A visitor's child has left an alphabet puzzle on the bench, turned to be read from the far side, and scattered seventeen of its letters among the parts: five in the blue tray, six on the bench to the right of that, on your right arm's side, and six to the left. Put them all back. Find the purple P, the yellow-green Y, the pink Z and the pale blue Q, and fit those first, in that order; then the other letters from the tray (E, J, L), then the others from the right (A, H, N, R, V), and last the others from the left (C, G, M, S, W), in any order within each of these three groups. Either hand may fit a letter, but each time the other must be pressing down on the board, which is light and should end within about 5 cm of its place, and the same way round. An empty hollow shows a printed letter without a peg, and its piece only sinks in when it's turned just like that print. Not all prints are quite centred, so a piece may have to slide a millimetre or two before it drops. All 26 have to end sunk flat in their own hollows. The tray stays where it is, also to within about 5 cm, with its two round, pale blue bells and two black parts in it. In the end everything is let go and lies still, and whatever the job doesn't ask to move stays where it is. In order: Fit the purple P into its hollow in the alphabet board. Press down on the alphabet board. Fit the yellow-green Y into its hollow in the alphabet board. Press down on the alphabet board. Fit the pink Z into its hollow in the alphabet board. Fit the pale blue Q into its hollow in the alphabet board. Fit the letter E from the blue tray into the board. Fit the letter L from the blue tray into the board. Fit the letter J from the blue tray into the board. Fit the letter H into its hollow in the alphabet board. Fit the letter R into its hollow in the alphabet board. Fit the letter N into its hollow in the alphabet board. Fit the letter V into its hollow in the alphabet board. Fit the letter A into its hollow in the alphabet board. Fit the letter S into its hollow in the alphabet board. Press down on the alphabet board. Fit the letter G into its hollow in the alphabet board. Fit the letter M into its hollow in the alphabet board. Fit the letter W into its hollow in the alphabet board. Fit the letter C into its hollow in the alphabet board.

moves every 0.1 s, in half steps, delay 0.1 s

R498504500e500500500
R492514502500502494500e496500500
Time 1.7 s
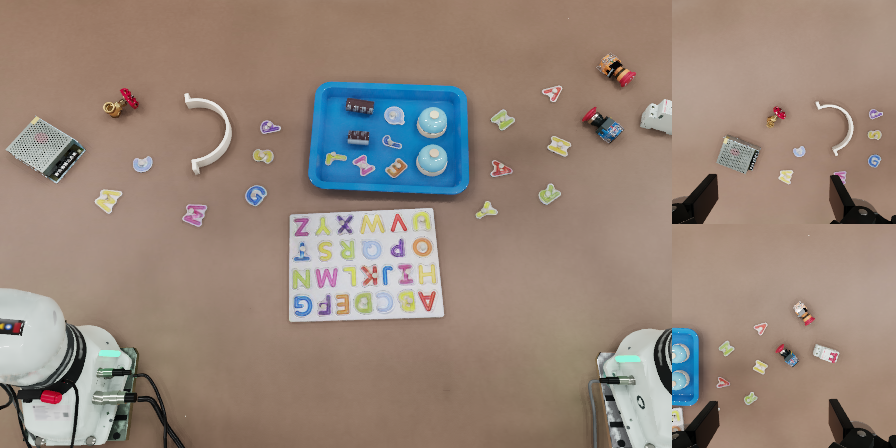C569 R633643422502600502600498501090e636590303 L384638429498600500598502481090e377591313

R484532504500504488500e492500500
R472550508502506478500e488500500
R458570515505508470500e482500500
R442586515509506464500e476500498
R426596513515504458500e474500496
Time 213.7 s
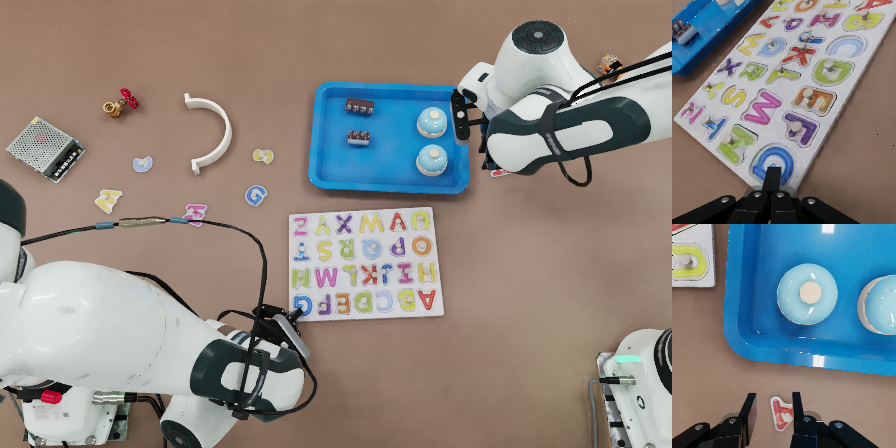C569 R574743383502600500486500599033e617596310 L475755307537569562556536425000e418598277

R552498503500474504500 L488528496498500506500
R540510497500478504500 L488528496498500506500
R536520495500478504500 L488528496498500506500
R528528494498482502500 L488528496498500506500
R522528494498486502500 L488528496498500506500
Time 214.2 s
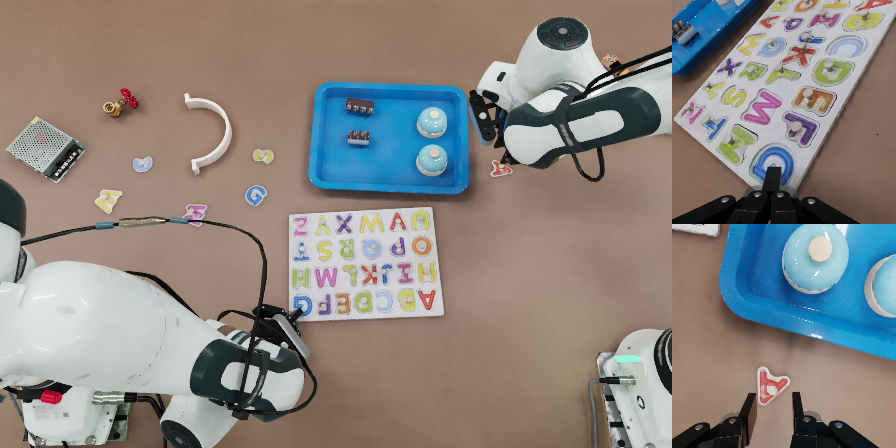C569 R580746385501600500475500597033e618597313 L475755307537569562556536425000e418598277

R514524492498488502500 L488528496498500506500
R508516492500490504500 L488528496498500506500
R506508494500492504500 L488528496498500506500
R506504494500494504500 L488528496498500506500
R506504492 L488528496498500506500
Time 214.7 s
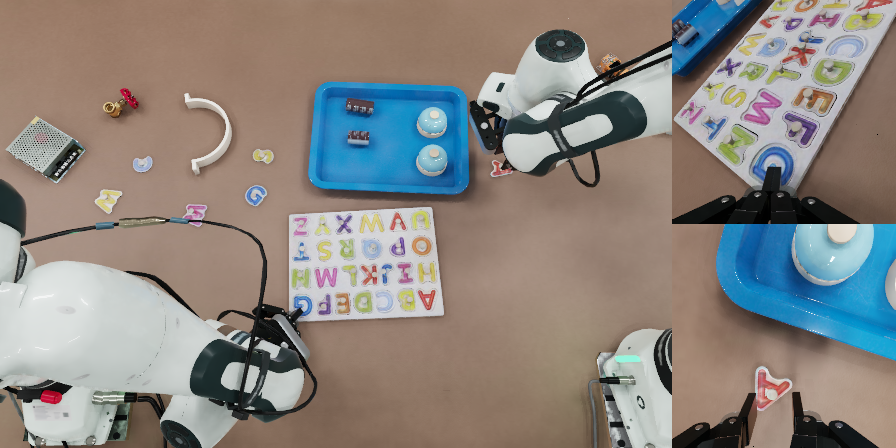C569 R581752385502600501472500596033e616599316 L475755307537569562556536425000e418598277

R506506492 L488528496498500506500
R506504492 L488528496498500506500
R506498492 L488528496498500506500
R506492494 L488528496498500506500
R506488494 L488528496498500506500
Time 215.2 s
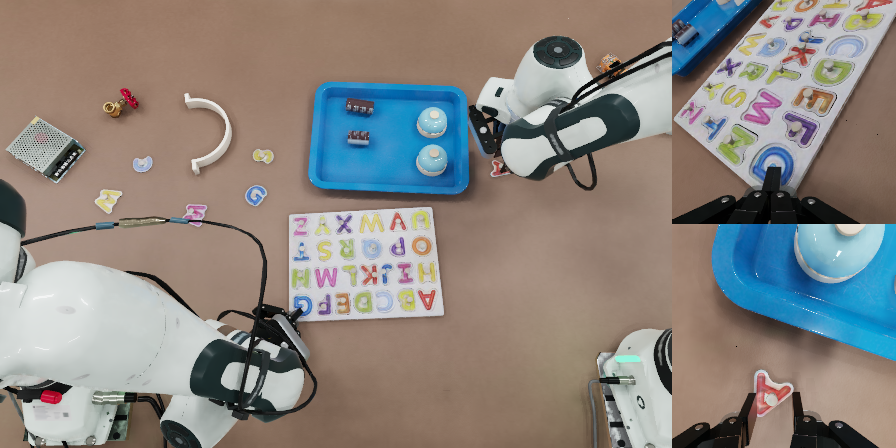C569 R582755385502600501471500596033e615600318 L475755307537569562556536425000e418598277

R504486494 L488528496498500506500
R504486494 L488528496498500506500
R502486494 L488528496498500506500
R500486492 L488528496498500506500
R500486490 L488528496498500506500
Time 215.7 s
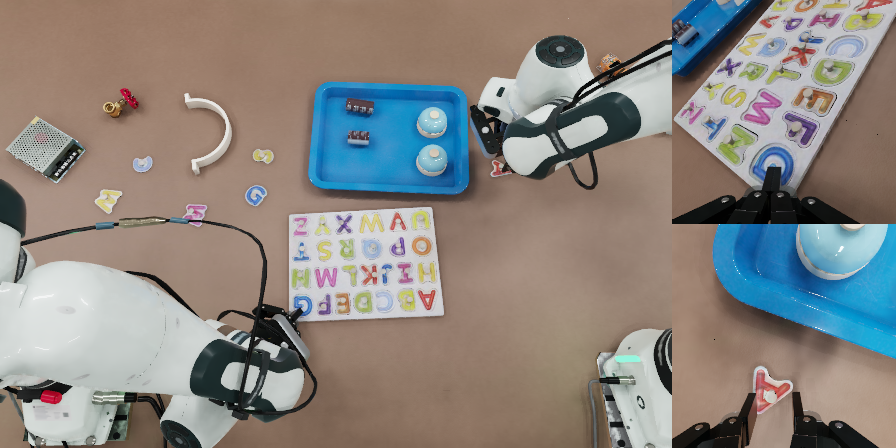C569 R582755385501600500469500595033e616600318 L475755307537569562556536425000e418598277

R498486490 L488528496498500506500
R500490488 L488528496498500506500
R502494490 L488528496498500506500
R502498494 L488528496498500506500
L488528496498500506500
